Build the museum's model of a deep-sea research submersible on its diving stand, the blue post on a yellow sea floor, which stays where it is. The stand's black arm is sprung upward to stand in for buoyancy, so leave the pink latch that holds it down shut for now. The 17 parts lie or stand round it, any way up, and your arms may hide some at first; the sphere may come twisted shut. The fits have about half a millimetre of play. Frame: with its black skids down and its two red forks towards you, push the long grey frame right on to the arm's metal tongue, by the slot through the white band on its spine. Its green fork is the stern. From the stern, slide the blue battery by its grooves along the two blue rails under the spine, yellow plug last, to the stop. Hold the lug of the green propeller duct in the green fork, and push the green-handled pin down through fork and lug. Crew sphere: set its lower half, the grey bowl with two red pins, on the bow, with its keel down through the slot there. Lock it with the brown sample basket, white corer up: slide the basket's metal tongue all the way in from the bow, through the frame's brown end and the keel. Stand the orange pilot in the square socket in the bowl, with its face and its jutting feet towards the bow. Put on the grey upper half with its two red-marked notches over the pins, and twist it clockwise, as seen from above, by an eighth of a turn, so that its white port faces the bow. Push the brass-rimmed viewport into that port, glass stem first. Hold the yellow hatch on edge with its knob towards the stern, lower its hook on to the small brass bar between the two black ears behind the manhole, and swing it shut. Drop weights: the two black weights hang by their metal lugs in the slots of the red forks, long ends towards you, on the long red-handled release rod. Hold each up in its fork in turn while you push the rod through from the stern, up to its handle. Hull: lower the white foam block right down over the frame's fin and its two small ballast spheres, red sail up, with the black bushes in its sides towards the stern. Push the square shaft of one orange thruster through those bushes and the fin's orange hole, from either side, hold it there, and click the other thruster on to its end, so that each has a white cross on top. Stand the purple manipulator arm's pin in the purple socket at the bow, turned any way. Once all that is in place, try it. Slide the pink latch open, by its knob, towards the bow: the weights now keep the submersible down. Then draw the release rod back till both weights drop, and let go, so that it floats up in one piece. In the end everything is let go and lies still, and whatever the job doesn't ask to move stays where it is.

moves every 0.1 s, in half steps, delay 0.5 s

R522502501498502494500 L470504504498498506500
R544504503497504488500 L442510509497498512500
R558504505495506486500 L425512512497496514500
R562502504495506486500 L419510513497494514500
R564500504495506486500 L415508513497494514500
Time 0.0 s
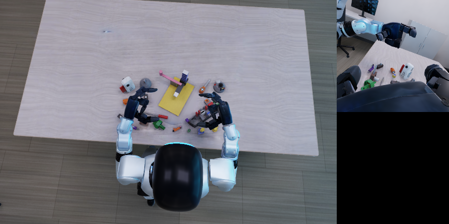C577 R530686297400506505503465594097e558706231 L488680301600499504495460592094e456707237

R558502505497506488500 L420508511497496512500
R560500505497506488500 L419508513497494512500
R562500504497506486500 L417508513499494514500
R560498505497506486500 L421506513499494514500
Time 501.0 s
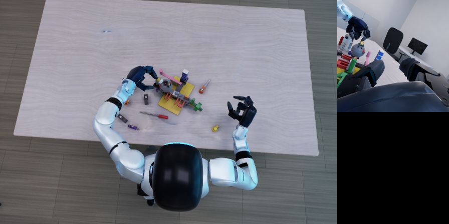C577 R567700311425488565561451562023e574696235 L484715338574566486526491596034e445672283

L505512490496504502500
L505512490
L505512490496504502500
L505512490496504502500
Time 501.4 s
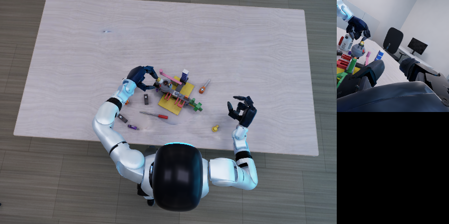C577 R567700311425488565561451562023e574696235 L484715338574566487525491596034e445672283

L505512490496504502500
L505512490
L500500500500500500500
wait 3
R488490509501494486500 L488494503
R475480517500488470500 L476488505
R463476522502484458500 L459476490
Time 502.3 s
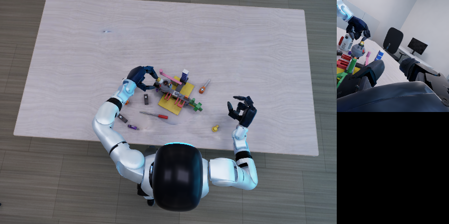C577 R567700311425488565561451562023e575696235 L484715338574566487525490596034e445672283

R461480520502484458500 L447466477
R465488514502484462500 L438458468
R469492510500486462500 L446460459
R476494507500488470500 L460466466
R476496505500488472500 L460466464
R478498503502488470500 L452464465
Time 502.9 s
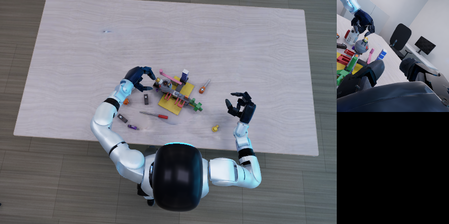C577 R562697315419503559546440566023e577693237 L477712336573567485526493596034e442670280

R480500503502488472500 L452466469
R482502501504488472505 L452466469
R480504499504486470505 L448462465
R484504499502488472500 L450464471
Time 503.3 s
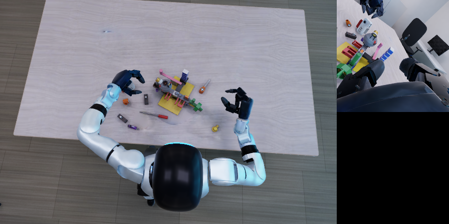C577 R558695316417518552528433568023e580691239 L469707329573567484527493596034e434664273

R484508497504486470500 L475476485
R482510495506484466500 L492486498
R481516491508482459505 L494490504
R483518489506482458505 L494492504504496500500
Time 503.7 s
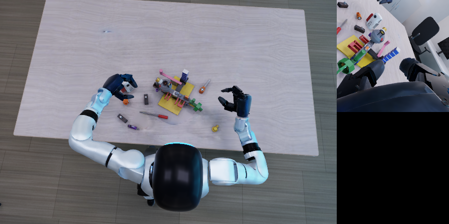C577 R554696316417531546511428569023e581689241 L460702322573567484527493596034e431660267

R487522485508482457505 L492492506504496500500
R487522485508480459505 L492492506504496500500
R489524483510478459506 L492492506504494500500
R495524482510478459505 L492492506506494500500
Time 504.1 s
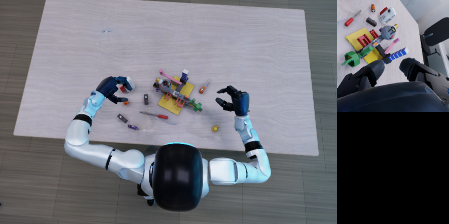C577 R551698315421546540491426567023e582687242 L457700319573566483529493596034e429658264

R499528480508480461506 L492492506506494500500
R499528480510480461505 L490492509506496500500
R503528480510478461506 L490492507
R505530478510478461506 L490492507
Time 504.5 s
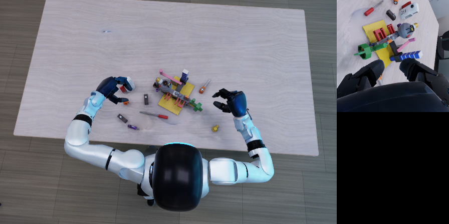C577 R548702312430563532465430562024e584684243 L458700319573566483529493596034e429658264

R509530477510476463506 L494494506
R511532475510478463505 L492494506
R514536473508476461505 L492494506
R516538473510476463505 L492494506
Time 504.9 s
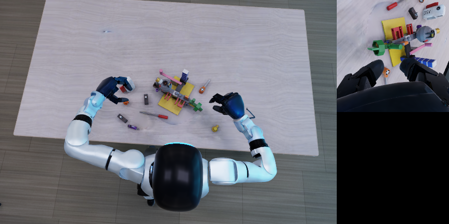C577 R548707308442577527441438552025e585682244 L457700319573566484528492596034e429658264

R516542467508474463505e502498494 L492494506
R520542467508476463505 L492494506
R524542467508476463505 L494494506
R524542467510474465505 L496494504
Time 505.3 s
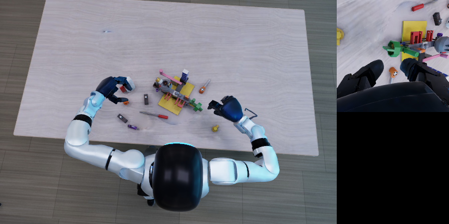C577 R549713303458587524422451540026e586680244 L457700319573566484528492596034e429658264

R526546462510472465505 L498496502
R526548460508474465505 L498496502
R518532473505482478505 L498496502
R517528479505484480505 L498496502
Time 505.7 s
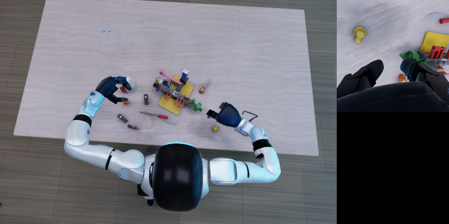C577 R551721296473594521408469524026e586679243 L457700320573567485528492596034e429658264

R517526479505484480505 L498496502
R517526479505484478500 L498496502
R511518487503490486500 L498496502
R508516492502494494500 L498496502
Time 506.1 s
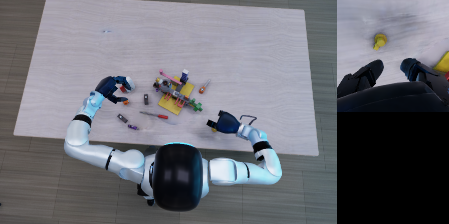C577 R555728290488597522401486508026e586678242 L457700320573567485527491596034e429658264

R508518494 L498496502
R508520496500500498500
R508518498
R506516500502500498500
